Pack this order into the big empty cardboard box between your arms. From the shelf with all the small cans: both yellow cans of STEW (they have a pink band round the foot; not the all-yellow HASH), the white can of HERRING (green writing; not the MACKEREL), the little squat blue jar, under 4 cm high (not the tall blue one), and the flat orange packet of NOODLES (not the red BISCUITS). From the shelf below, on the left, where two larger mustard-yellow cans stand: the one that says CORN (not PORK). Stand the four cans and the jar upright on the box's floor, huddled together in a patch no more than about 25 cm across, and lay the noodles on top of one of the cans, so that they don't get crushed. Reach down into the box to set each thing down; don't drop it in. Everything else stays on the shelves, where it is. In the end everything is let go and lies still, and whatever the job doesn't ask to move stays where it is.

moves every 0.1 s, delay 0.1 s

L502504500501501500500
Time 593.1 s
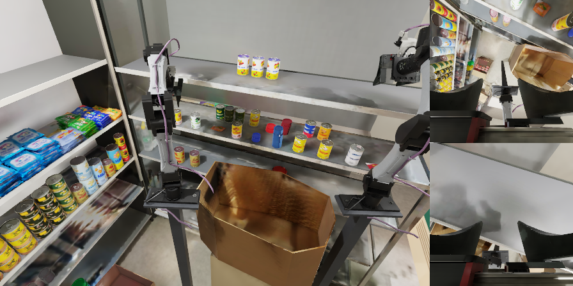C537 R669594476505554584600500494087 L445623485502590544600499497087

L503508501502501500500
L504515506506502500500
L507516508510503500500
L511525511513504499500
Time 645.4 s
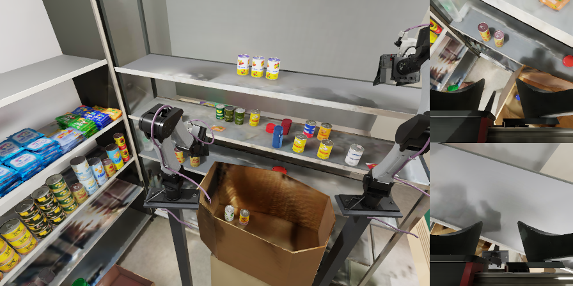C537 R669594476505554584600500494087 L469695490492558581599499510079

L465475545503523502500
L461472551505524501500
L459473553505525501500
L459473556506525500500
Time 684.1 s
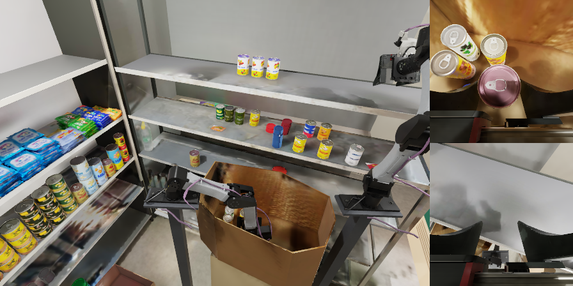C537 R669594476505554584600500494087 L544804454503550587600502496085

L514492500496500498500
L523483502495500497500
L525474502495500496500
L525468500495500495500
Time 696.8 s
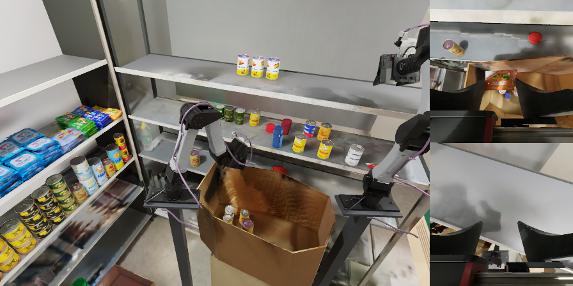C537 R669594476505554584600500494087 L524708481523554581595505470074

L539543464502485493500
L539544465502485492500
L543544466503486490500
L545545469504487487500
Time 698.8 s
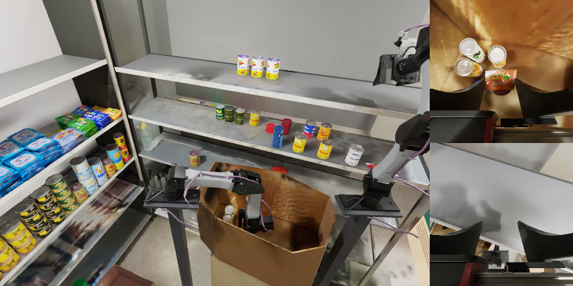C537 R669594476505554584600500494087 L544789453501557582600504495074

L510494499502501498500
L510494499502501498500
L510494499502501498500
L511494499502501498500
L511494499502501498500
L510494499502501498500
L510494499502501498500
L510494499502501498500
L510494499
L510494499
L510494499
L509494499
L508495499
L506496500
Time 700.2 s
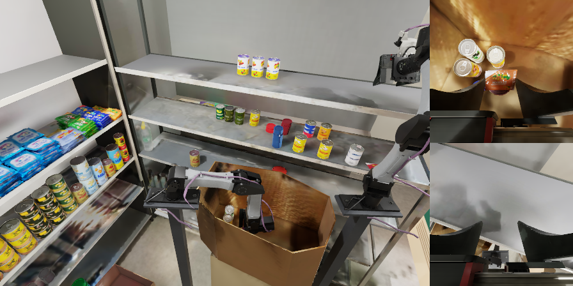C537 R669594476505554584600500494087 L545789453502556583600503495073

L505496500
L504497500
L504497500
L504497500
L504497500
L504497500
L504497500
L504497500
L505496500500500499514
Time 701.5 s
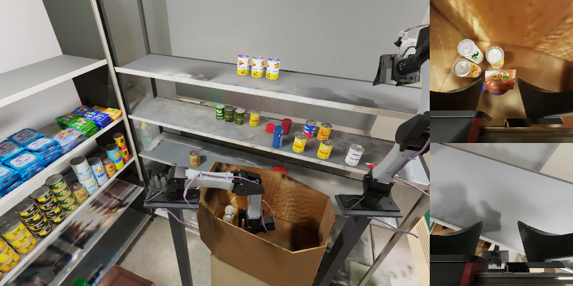C537 R669594476505554584600500494087 L545788453503556583600503495086

L523470507500499497500
L523459507500499496500
L518453506500499496500
L507449503
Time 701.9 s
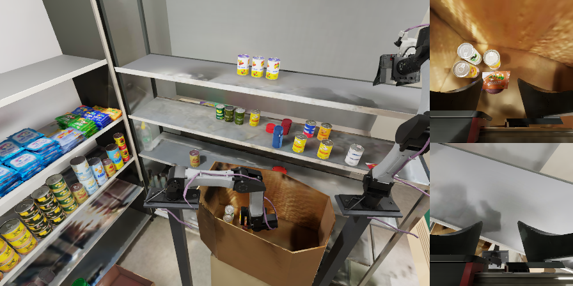C537 R669594476505554584600500494087 L549782453504556583600501495086

L499449502
L495439500
L494428499
L496419499
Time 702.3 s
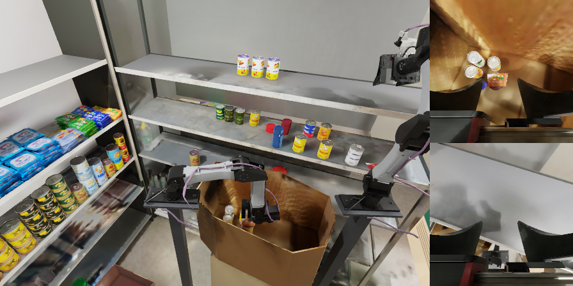C537 R669594476505554584600500494087 L548765453503556583600502495086

L497416498500500497500
L495420497500500497500
L490424496
L483437494
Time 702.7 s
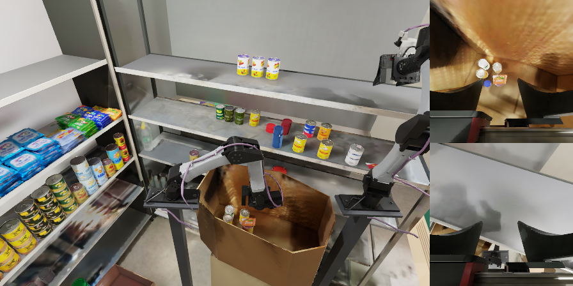C537 R669594476505554584600500494087 L547739452504555583600502494086

L477448492
L474462491
L474471492
L480483494499498499500
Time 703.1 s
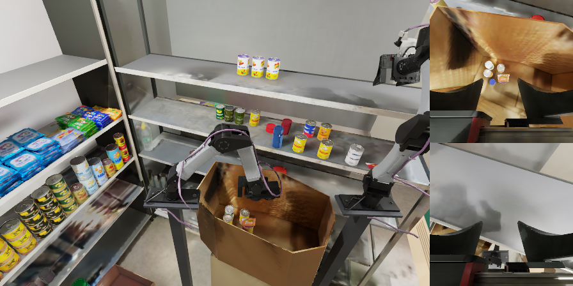C537 R669594476505554584600500494087 L540723450505555583600502494086

L484493496499498500500
L490498497
L491498498
L493497499
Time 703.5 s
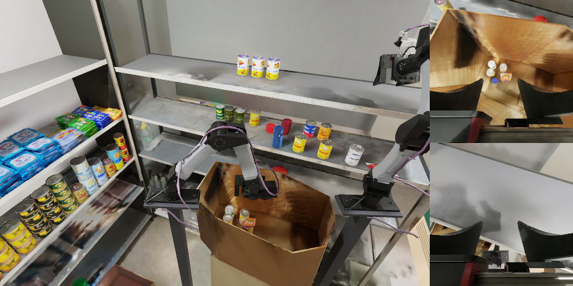C537 R669594476505554584600500494087 L537720448504555583600502494086

L493497500
L494497500
L494497500
L494497500
L494497500
L494497500
L497497500
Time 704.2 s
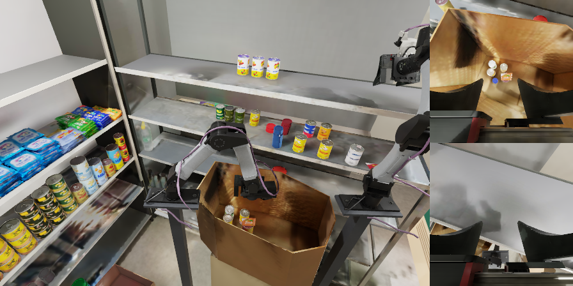C537 R669594476505554584600500494087 L536721448503555583600502495086

L499497500
hold
hold
hold
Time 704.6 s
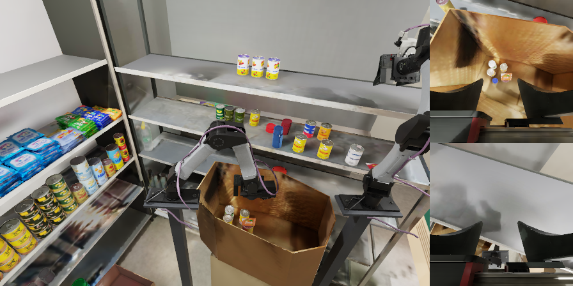C537 R669594476505554584600500494087 L536720448503555583600502495086

hold
hold
hold
hold
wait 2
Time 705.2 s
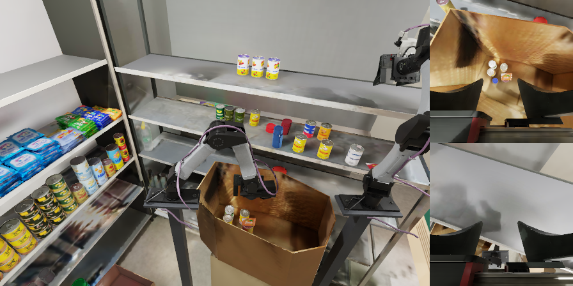C537 R669594476505554584600500494087 L536720448503555583600502495086

hold
hold
hold
hold
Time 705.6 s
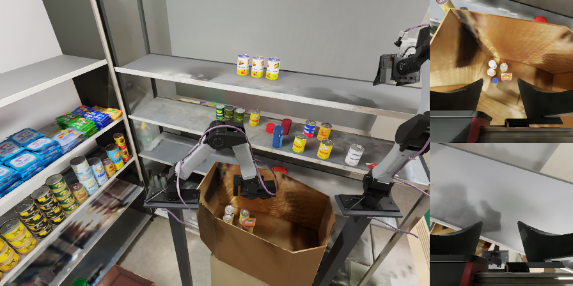C537 R669594476505554584600500494087 L536720448503556583600502495086

hold
hold
hold
hold
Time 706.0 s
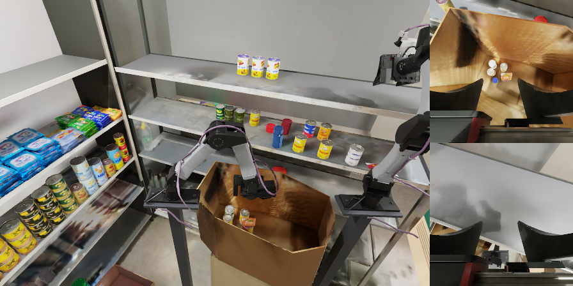C537 R669594476505554584600500494087 L536720448503556583600502495086

done
